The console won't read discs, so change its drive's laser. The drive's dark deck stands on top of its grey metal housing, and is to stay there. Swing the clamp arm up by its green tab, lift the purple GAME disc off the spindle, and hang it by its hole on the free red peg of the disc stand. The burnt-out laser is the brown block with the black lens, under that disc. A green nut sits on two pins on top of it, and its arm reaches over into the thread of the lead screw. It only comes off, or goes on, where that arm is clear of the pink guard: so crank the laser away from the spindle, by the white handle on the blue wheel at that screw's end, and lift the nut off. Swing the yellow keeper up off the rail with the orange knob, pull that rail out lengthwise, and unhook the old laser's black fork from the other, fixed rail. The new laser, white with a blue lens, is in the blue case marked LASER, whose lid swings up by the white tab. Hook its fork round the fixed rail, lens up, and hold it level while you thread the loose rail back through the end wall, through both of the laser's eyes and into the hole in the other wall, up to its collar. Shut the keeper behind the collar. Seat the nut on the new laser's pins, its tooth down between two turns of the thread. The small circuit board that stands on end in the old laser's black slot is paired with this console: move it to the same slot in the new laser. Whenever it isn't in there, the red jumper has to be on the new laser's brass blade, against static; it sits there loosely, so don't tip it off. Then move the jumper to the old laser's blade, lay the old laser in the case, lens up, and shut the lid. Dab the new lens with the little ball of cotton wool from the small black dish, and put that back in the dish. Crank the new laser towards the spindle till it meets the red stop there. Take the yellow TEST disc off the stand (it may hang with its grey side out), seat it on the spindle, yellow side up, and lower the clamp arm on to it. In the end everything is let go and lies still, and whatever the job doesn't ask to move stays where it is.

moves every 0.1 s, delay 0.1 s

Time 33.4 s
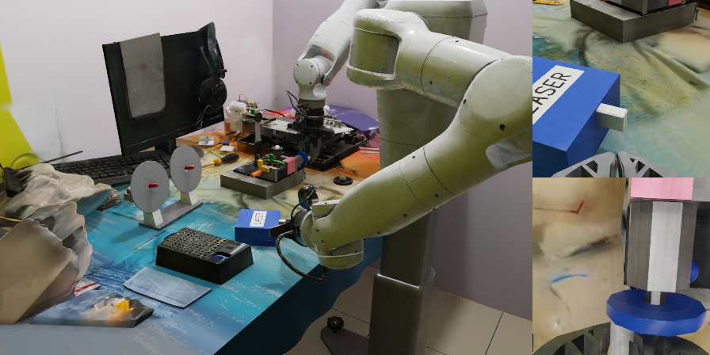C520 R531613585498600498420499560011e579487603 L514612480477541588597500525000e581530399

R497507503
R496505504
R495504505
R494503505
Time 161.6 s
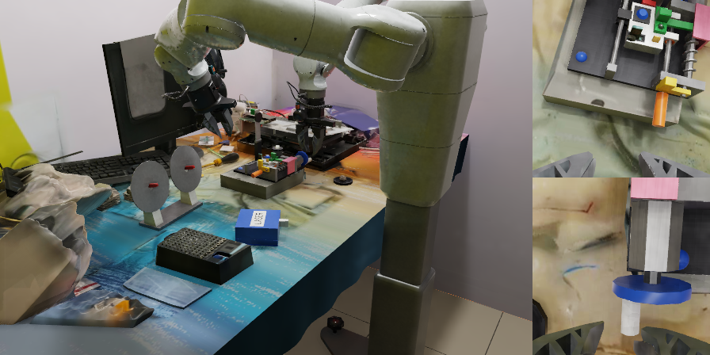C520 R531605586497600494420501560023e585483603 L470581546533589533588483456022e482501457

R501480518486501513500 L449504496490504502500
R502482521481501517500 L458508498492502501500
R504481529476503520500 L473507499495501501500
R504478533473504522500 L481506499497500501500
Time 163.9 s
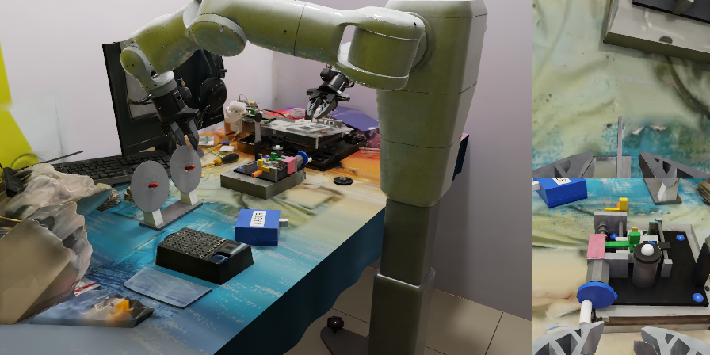C520 R534585606448556435422500563023e622502614 L451591546532593518586479453022e482506480

L503503500
L502501500
hold
hold
L501501500500500500478
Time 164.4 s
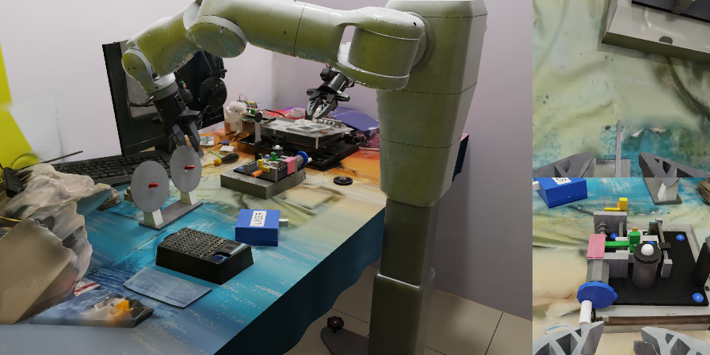C520 R534585606448556435422500563023e622502614 L452592546533593517585479453022e482507480

L501501500500500500478
L500500499500500500490
hold
hold
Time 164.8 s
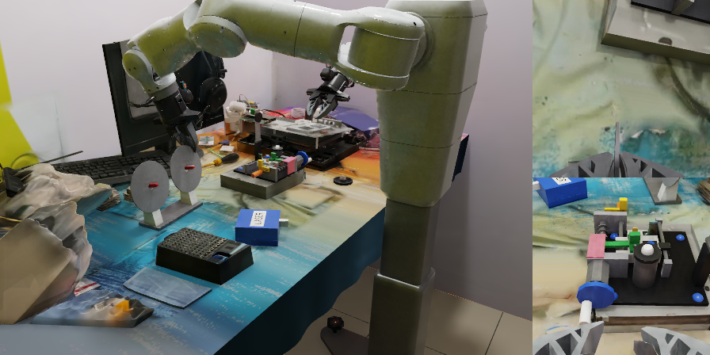C520 R534585606448556435422500563023e622502614 L452592546533593518585479452002e482506480

hold
L504498497
L507496495
L515494491
L520494489
L524492492502502502499
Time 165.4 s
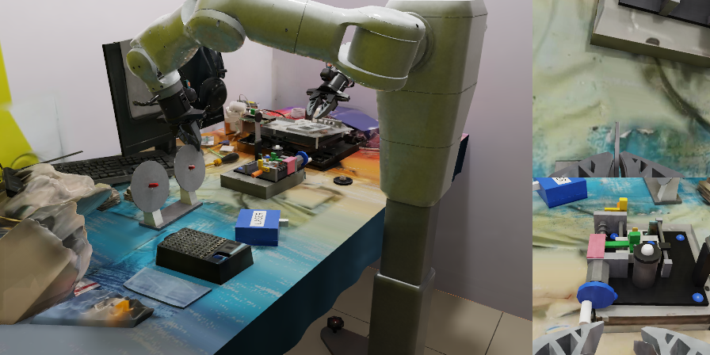C520 R534585606448556435422500563023e622502614 L457590543533593518586479453002e482502473

L526492497504503505499
L534488505509504511499
L541484512513506515499
L550482517516509518499
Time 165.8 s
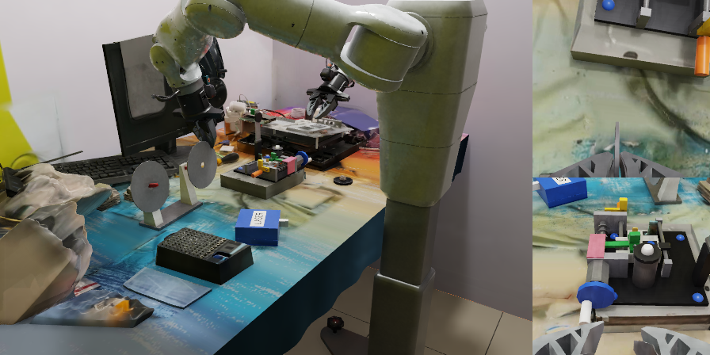C520 R534585606448556435422500563023e622502614 L466588544521594526586494450002e483496462

L553483519517509520499
L555488519518509520499
L553491520518510521499
L552497520518510521499
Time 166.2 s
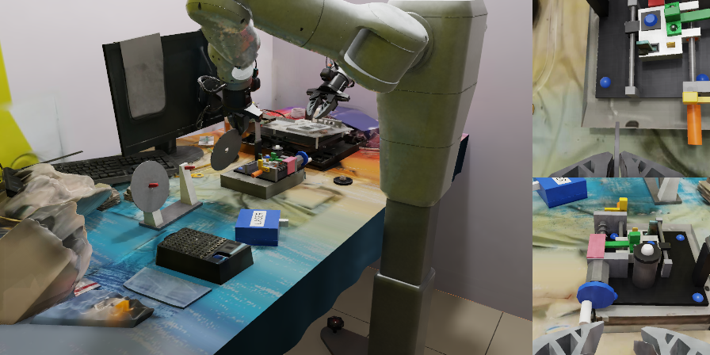C520 R534585606448556435422500563023e622502614 L483582553496588548576534445002e485494450

L552501521518509520499
L550507520517509519499
L548510522516509519499
L543516522515509518499e492531555
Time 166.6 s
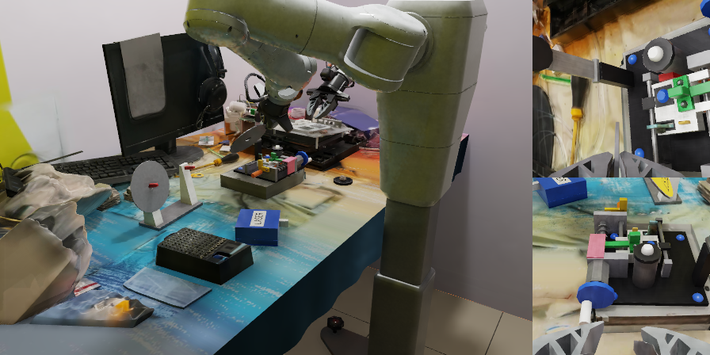C520 R534585606448556435422500563023e622502614 L500580563476567571553570452002e482501456

L541520524515509518499e497539561
L533527523514507518499
L530531524514507517499
L523530521511505514499
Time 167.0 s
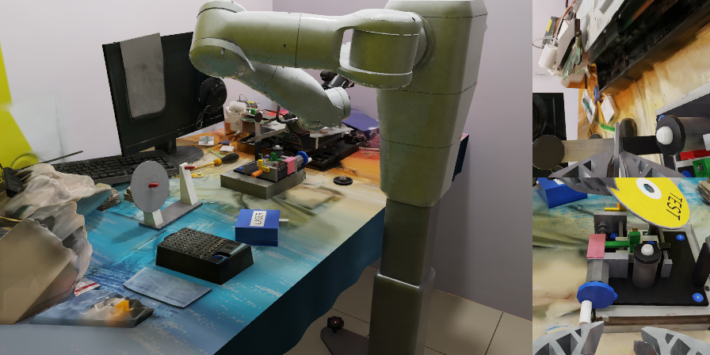C520 R534585606448556435422500563023e622502614 L515587576470536588521593470002e481519479

L518527518509504512499e516534539
L511518513506503509499e514517531
L507513508503502506499
L502506503
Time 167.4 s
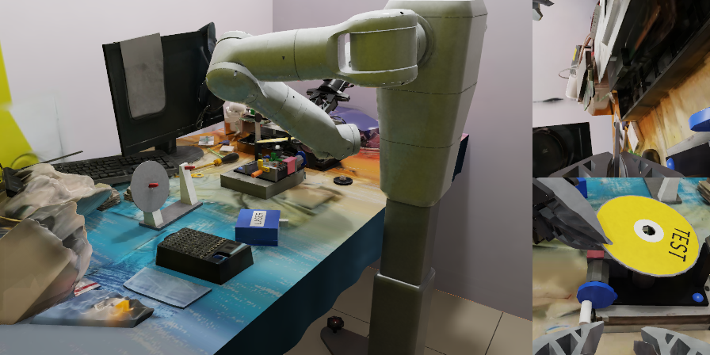C520 R534585606448556435422500563023e622502614 L520594582469523592508597478002e486530491

L502503501
hold
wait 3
L500503501
L499506502
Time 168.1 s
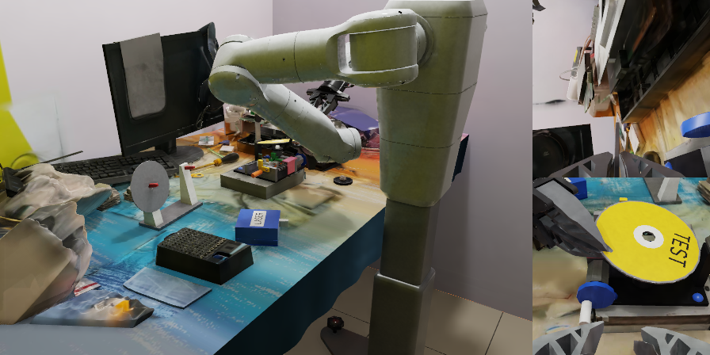C520 R534585606448556435422500563023e622502614 L520595582469523592507597478002e486532492

L499508501
L499510500
L500509499e504499509
L500507499e504497510
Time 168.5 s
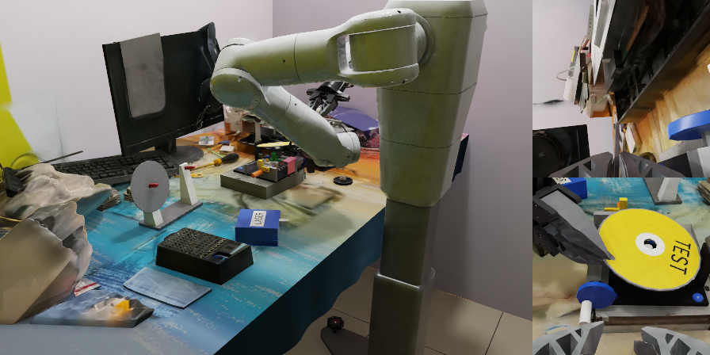C520 R534585606448556435422500563023e622502614 L520598582469523592508597479002e487533493

L500503500
L499502500
hold
hold
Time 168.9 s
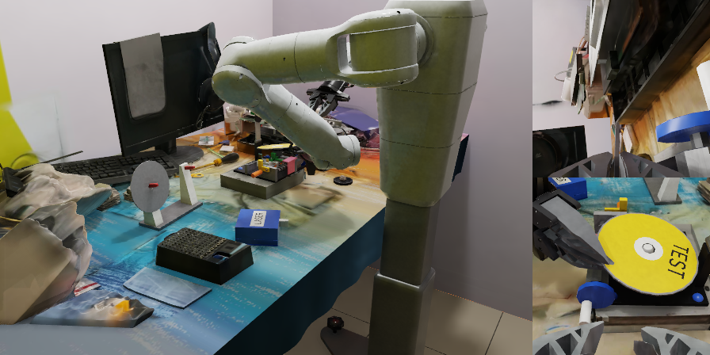C520 R534585606448556435422500563023e622502614 L520599582469522593507597479002e488532495

L499501500500500500514
L499501500500500500510
L500501500500500500506
hold
hold
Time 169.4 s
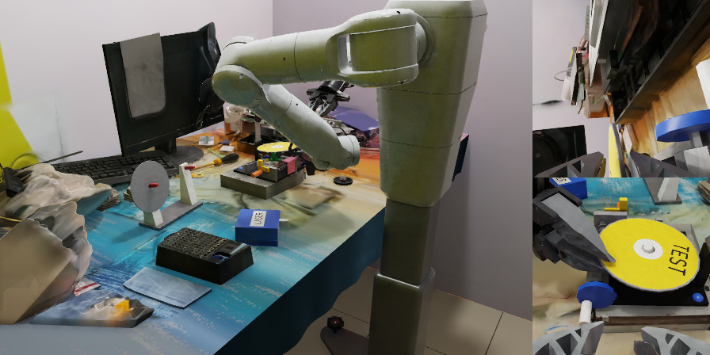C520 R534585606448556435422500563023e622502614 L520599583469522593507598479012e488532495

hold
L502501497
L505501494
R498499500502498500500 L508502490
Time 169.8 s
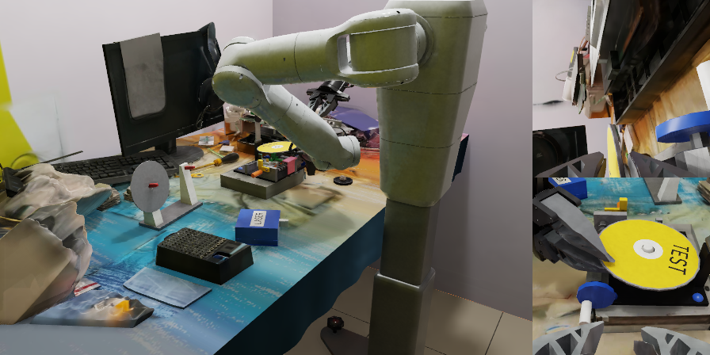C520 R534585606448556435422500563023e622502614 L521599582469522593507598479011e488533495

R495497499504495501500 L510502487499501500500
R489492498509490501500 L509499482499503498500
R485489497512485501500 L508495477499505496500
R477482496517479502500 L501493478499503490500
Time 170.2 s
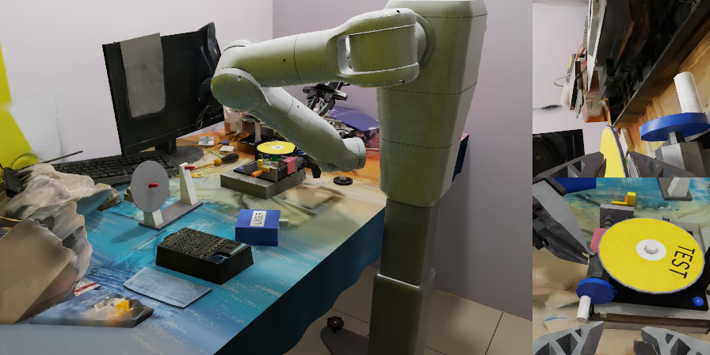C520 R532584606454561435416494554023e618500614 L524599577473523593508597479011e487533492

R473480496521475503500 L496494480498500485500
R469478494524473503500 L490492477497498478500
R469479494524472503500 L488490473496497472500
R467480493524471504500 L485489471495496470500
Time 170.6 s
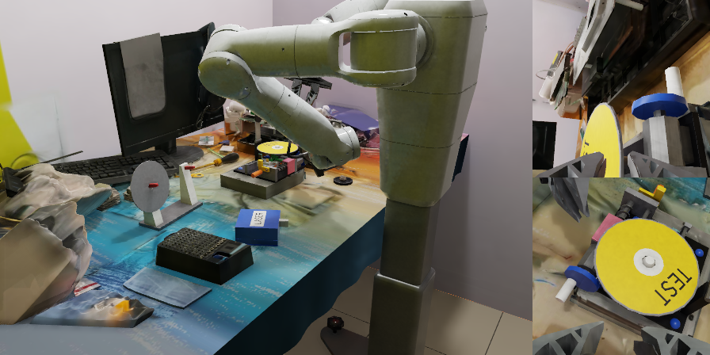C520 R522577604474578444404480517023e604490611 L523597567480532593534591476011e482524482

R467483493524472503500 L484489470496496469500
R466485491524472503500 L482490471496496468500
R465487490524471503500 L480492471496496468500
R465490489523472503500 L478493472496496469500e512478429
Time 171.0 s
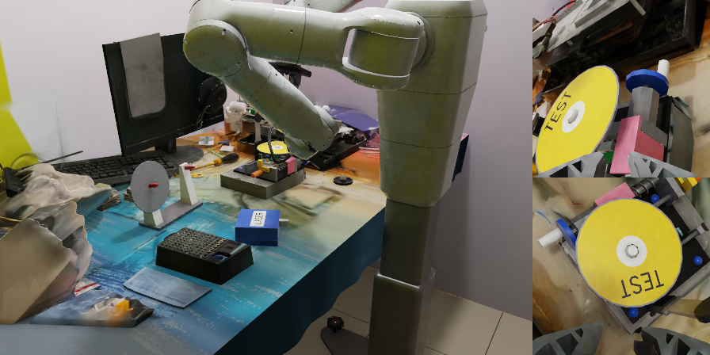C520 R509571602489594466407478470023e588482604 L518594555495545589573563473011e480510459

R465492489523473503500 L478495473496495469500e517486433
R469494489521475502500 L477495476497495472500
R473495489518478502500 L478495478497496475500
R478496492514483502500e485499489 L481496482498496479500
